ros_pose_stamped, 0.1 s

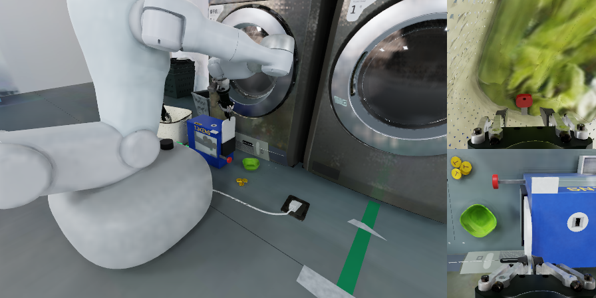R 478 -47 290, 31 3 -95, -1 100 3, 6. L 432 411 114, 22 -30 -93, 78 63 -2, 46. Camera -395 -740 728, 67 56 -49, 64 -77 0
right_pose: {position: {x: 0.4780, y: -0.0468, z: 0.2899}, orientation: {x: -0.001, y: 0.988, z: 0.015, w: 0.156}}
right_gripper: {position: 0.0059}
left_pose: {position: {x: 0.4325, y: 0.4113, z: 0.1141}, orientation: {x: 0.421, y: 0.887, z: -0.088, w: 0.167}}
left_gripper: {position: 0.0457}

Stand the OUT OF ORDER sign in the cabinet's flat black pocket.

right_pose: {position: {x: 0.4768, y: -0.0436, z: 0.2684}, orientation: {x: -0.005, y: 0.988, z: 0.005, w: 0.156}}
right_gripper: {position: 0.0000}
left_pose: {position: {x: 0.4389, y: 0.4076, z: 0.0918}, orientation: {x: 0.421, y: 0.887, z: -0.085, w: 0.168}}
left_gripper: {position: 0.0462}
